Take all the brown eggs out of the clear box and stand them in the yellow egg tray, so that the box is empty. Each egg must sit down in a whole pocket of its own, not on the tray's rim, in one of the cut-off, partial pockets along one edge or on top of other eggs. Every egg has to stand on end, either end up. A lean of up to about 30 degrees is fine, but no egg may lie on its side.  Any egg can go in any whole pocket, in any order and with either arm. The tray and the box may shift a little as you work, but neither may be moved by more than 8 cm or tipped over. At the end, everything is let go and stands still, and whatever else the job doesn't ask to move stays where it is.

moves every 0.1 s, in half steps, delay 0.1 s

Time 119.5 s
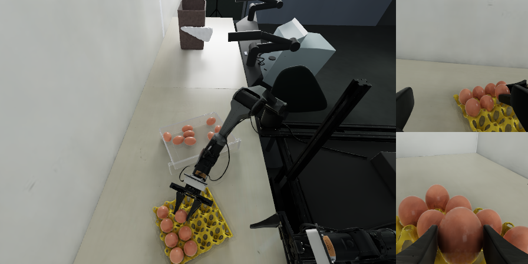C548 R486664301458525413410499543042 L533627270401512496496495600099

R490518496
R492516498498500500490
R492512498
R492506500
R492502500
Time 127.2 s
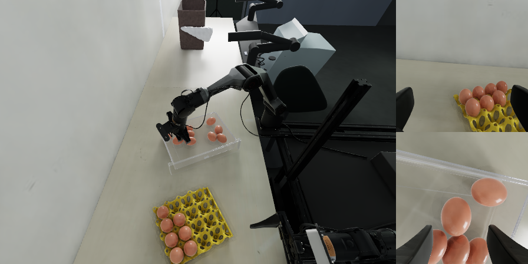C548 R476662391483595525445469578052 L533627270401512496496495600099

hold
hold
hold
R498520504502504498500
R496540508504508496500
R496556514506512494500
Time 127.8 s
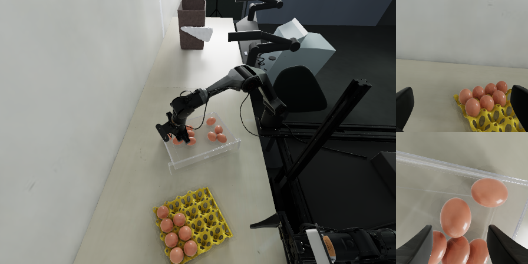C548 R475666391485595527446470578052 L533627270401512496496495600099

R496560516506514494500
R494550516506510496500
R494538514504508498500
R494526510
R494518508502504500500
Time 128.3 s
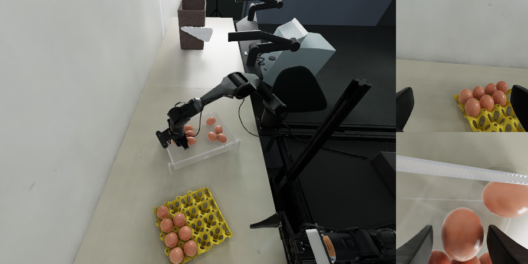C548 R476675394491595530449470581052 L533627270401512496496495600099

R492510504502502502482
R494504504502500502482
R494500502502500502492
R494498502502500502492
R496482500500500506492
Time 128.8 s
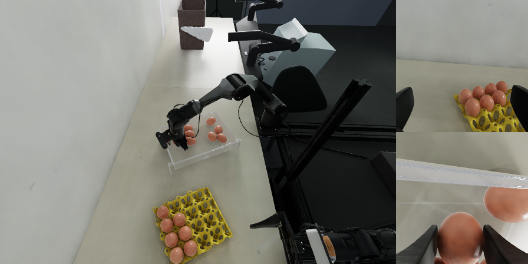C548 R475677394492595530449470581042 L533627270401512496496495600099

R498468498500498510490
R498446494496496520490
R496428488492492530490
R492422484488490538490
R490424480486488540490
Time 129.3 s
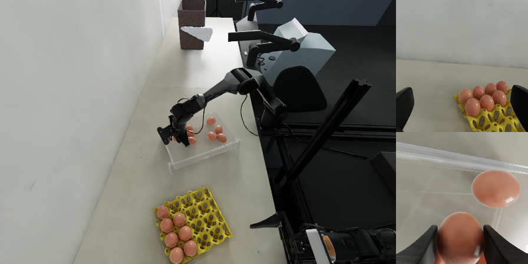C548 R476667394479594527451466580042 L533627270401512496496495600099

R490428478486488540490
R490432476484488540490
R492452480488490530490
R492470484492494518490
R494484488496496510490
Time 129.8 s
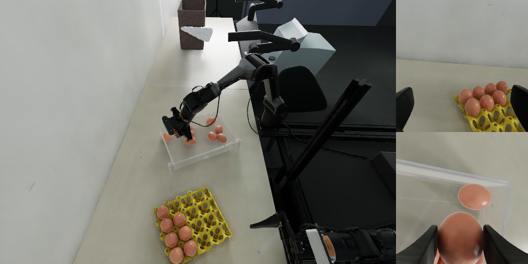C548 R474658392461590519453463580042 L533627270401512496496495600099

R498488492498498506490
R498488492498498506490
R498488492498498506490
R498490492
R498494494
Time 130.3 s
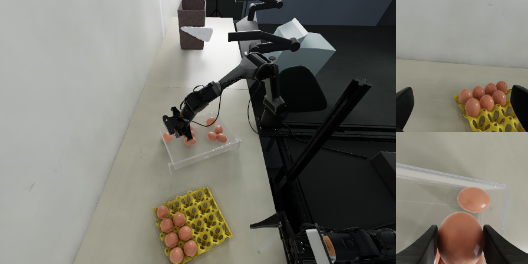C548 R474657391459589518454462580042 L533627270401512496496495600099

hold
hold
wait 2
R502498470498492506490
R502496440494482514490
R502496444494484512490
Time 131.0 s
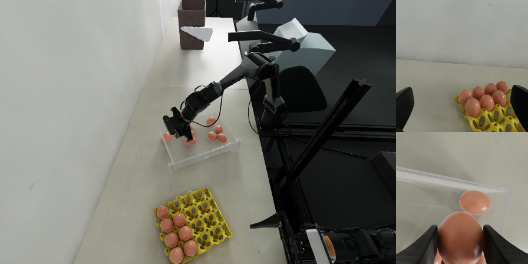C548 R475657386454588514451462578042 L533627270401512496496495600099

R500494436492482516490
R501494430490478518490
R500496438490480518490
R501494428486478518490
R503494420482476518490
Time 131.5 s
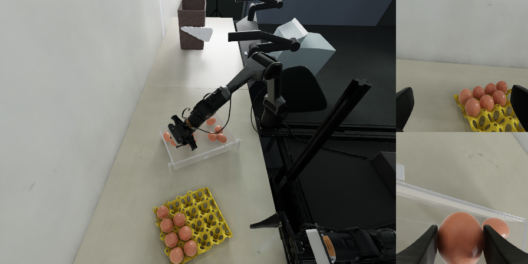C548 R475656372443582500444461573042 L533627270401512496496495600099

R500494434484480516490
R501494430482480516490
R503492422480478516490
R502494438482482512490
R503494432478478512490
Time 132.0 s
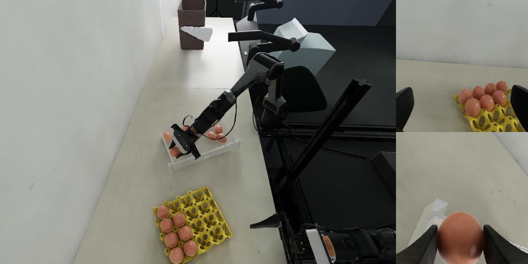C548 R476655358436575483438464570042 L533627270401512496496495600099

R503498424476476512490
R502500442480482508490
R504504436478480508490
R507510428476476508490
R507512416470472508490
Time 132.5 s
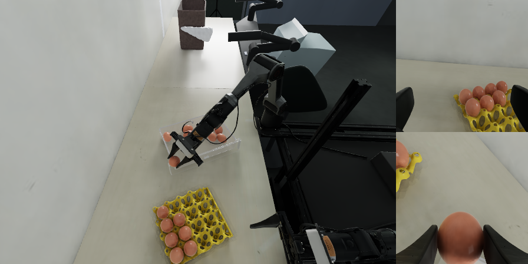C548 R476653343435564458430471565042 L533627270401512496496495600099

R507512412468470510490
R509514412466470508490
R507514416464472508490
R505514420464472506490
R503510424462472504490
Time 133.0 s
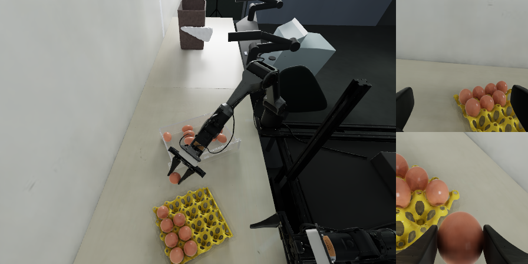C548 R479656326444548432418482555042 L533627270401512496496495600099

R503512428462470502490
R500516436462470500490
R498522450464474496490
R496526460470478496490
R494524470474482496490
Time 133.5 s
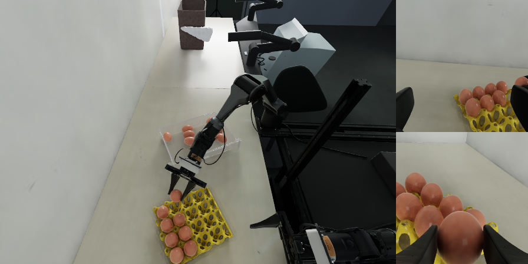C548 R480661314460530413409495540042 L533627270401512496496495600099

R494524480482486498490
R492520488488492498490
R492518492494496498490
R490518494496498498490
R490514496
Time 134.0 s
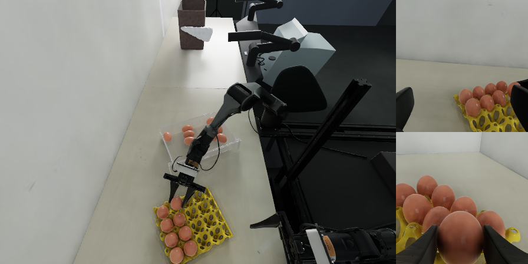C548 R481664311466526410406499535042 L533627270401512496496495600099

R492516498
R492518498
R492516498
R492510500
R492506500
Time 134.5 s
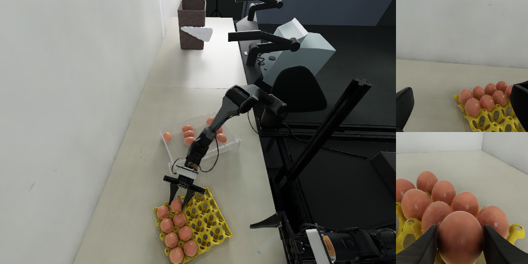C548 R481666310467526409406500535042 L533627270401512496496495600099

R492506500
R492506500
R492506500
R494506502
R496502502
hold
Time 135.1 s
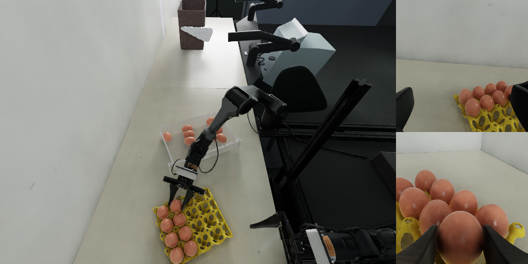C548 R480667310466525409406500535042 L533627270401512496496495600099

hold
hold
R498498500500500500514
R498498500500500500510
R498498500498500498506
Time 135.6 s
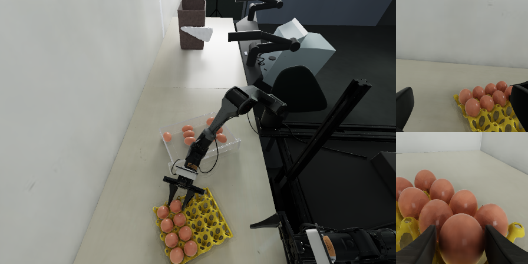C548 R480667310466525409406499535052 L533627270401512496496495600099

R498498502
R502480508502504500500
R504464516506508502500
R508450528514518502500
R510442538522526502500
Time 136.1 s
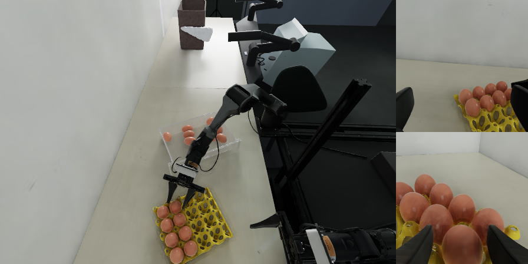C548 R480661314461527412409498540052 L533627270401512496496495600099

R512446546526530502500
R518454550530532500500
R518462556530532496500
R520466560532532494500
R516480542522520494500
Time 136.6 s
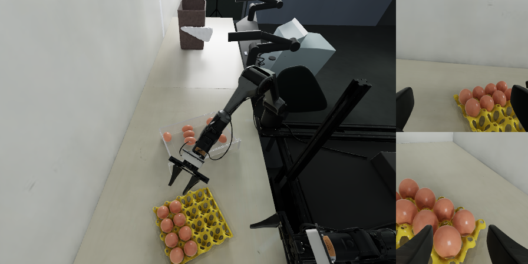C548 R482651323445540427418490556052 L533627270401512496496495600099

R510496524514510496500
R510506508508504498500
R510508506506502498500
R508506504
R508504504
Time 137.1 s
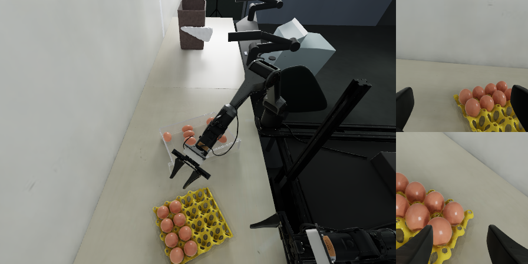C548 R482650325442544432421488560052 L533627270401512496496495600099

R508502502
R506500500
hold
hold
hold
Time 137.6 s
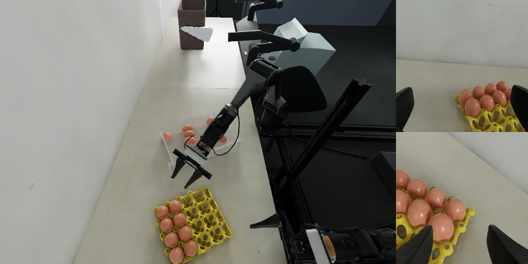C548 R484650326442546433421487559052 L533627270401512496496495600099

hold
R514504524512500502500
R530506548526498504500
R540510566538496506500
R543512570544494508500
R543512570548492508500
R543514568548490508500
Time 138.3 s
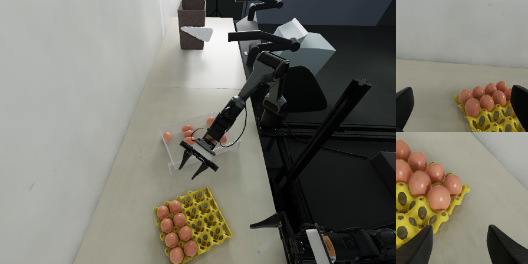C548 R492651339441559445420469552052 L533627270401512496496495600099

R542514566548488508500
R542514566548486508500
R540512564548484508500
R538512562548484508500
R536512560548484508500
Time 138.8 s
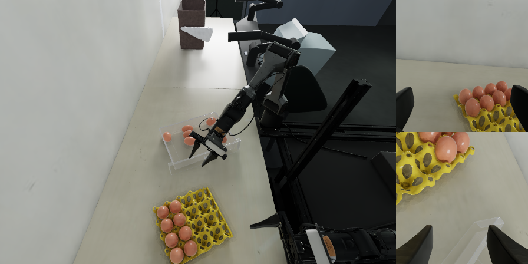C548 R501653353442571461419450530052 L533627270401512496496495600099

R536512558548484506500
R536512558548484504500
R534510556546484504500
R534510556546482502500
R532510554546482500500
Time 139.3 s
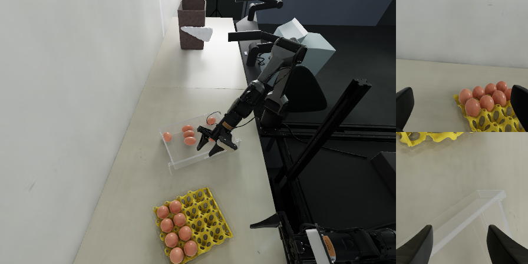C548 R508654364443579478418442502052 L533627270401512496496495600099

R532512554546482496500
R532512552544482494500
R532514552544480488500
R530512550542480486500
R530512548540480482500
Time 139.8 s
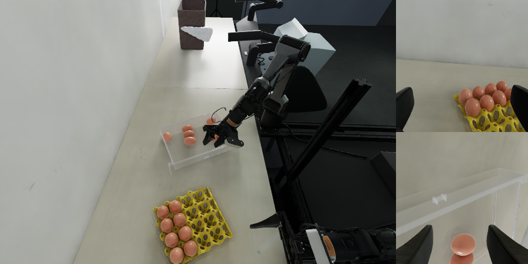C548 R515656375451587496417452473052 L533627270401512496496495600099

R528510544538480480500
R524508540536478478500
R524506540534478476500
R522508540532480472500
R522512540532480468500
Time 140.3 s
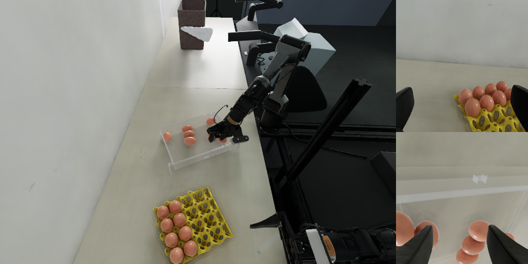C548 R520656382465593509417473451052 L533627270401512496496495600099

R522516540528480464500
R522518538526482462500
R522520536522482460500
R520518532520484462500
R514516524514488470500
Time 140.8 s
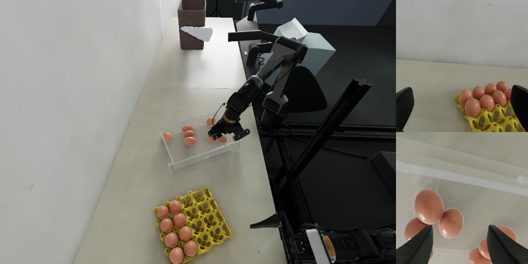C548 R525659389486597520422502438052 L533627270401512496496495600099

R510514520510492476500
R508512520508496478500
R510512520508498480500
R510514518508498480500
R510514518506498480500
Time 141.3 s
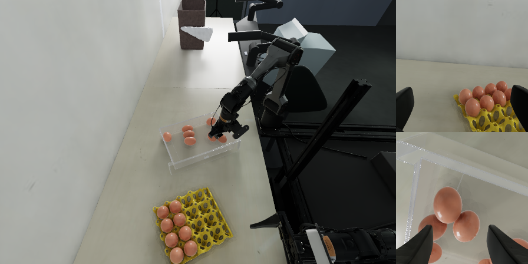C548 R527660392496597524425513435052 L533627270401512496496495600099

R508512516506498482500
R504510512504498488500
R502508508504500492500
R500506506
R500506506
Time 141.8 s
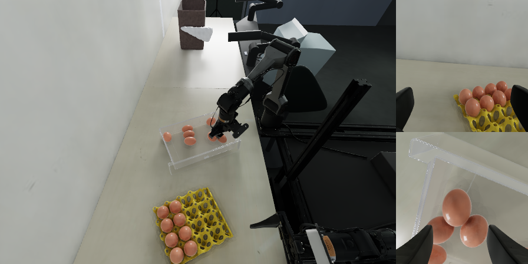C548 R528661393501597525427518434052 L533627270401512496496495600099

R498506506
R498506504
R500504504
hold
hold
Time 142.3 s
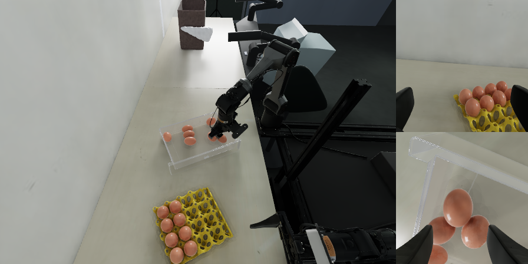C548 R528661394503596526427520434052 L533627270401512496496495600099

hold
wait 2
R500520504500500502500
R502542508498500504500
R502560510496502506500
R502568512496504510500
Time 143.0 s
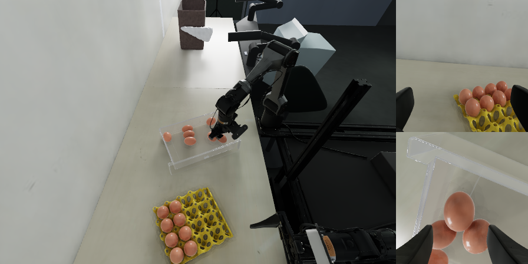C548 R529666395504597525427520434052 L533627270401512496496495600099

R498558512498504506500
R496550510502502502500
R496536508502502498500
R500528506504502498500
R500518506502500500482
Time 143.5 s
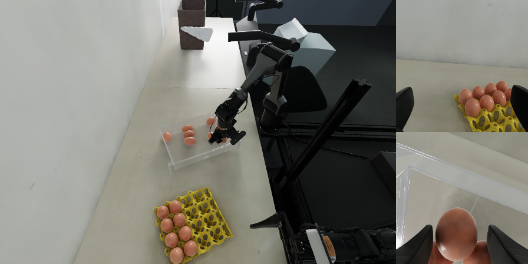C548 R529676396505596526426521436048 L533627270401512496496495600099

R498510502500500502482
R496504502500500504491
R496504502500500504494
R496486498496500510494
R494468496492500518494
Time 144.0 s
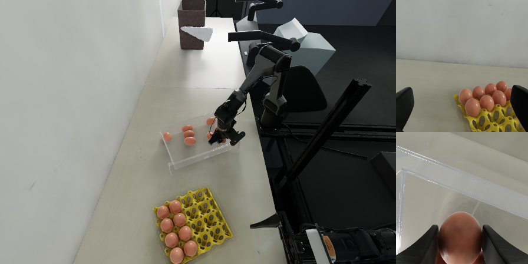C548 R529676397505596526426521436041 L533627270401512496496495600099

R492454494486506528504
R492446490482510536500
R490446488480512538500
R490448486478512540500
R490450484476514538500
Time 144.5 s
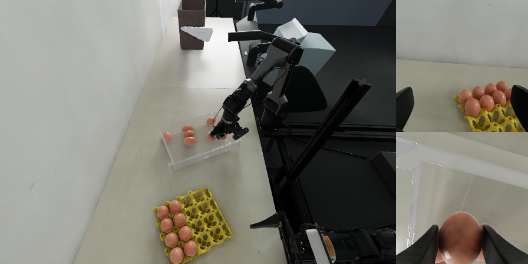C548 R528665396484598515419496442041 L533627270401512496496495600099

R490452484474514538500
R490452482472514536500
R490452480472514536500
R492466484480510526500
R494480488488504516500
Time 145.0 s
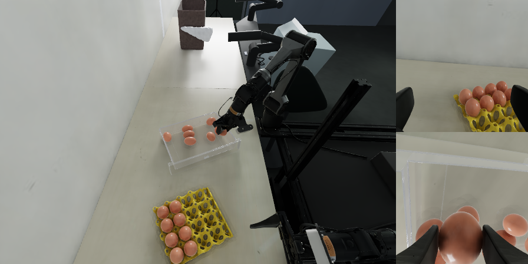C548 R527658394466594503417471452041 L533627270401512496496495600099

R496490492494500508500
R496492494496500506500
R496492494496498506500
R496492494496498506500
R498494494
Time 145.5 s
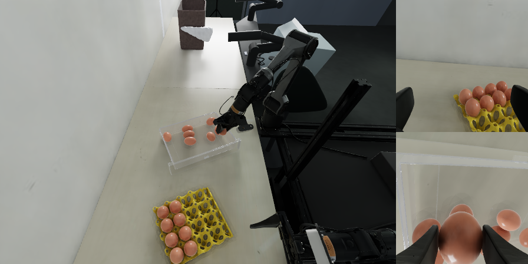C548 R527657393464593502418469453041 L533627270401512496496495600099

R498496496
hold
hold
hold
R494498470494498504500
R488496440488494508500
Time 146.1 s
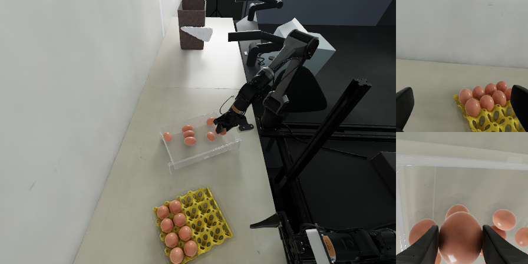C548 R527657392462593500418467452041 L533627270401512496496495600099

R486494438488494508500
R481494430486496508500
R479494422482498508500
R477494412478498508500
R481496432482500506500
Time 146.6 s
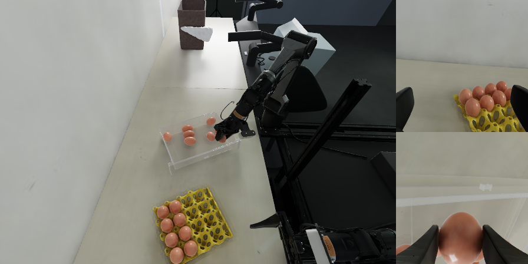C548 R524656376456589487423456455041 L533627270401512496496495600099

R481496430480500506500
R479496424478502504500
R477494410474502506500
R481494430480502504500
R481496430476504502500
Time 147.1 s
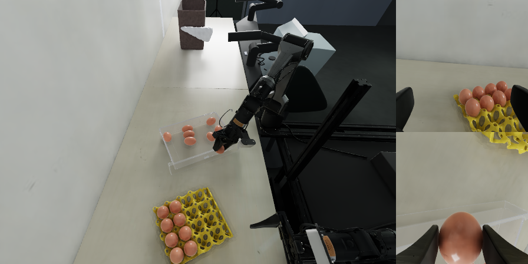C548 R521655362453585475424447462041 L533627270401512496496495600099

R481496422474504500500
R479496410468506500500
R477494404464508498500
R477494404462508496500
R479494414468506496500
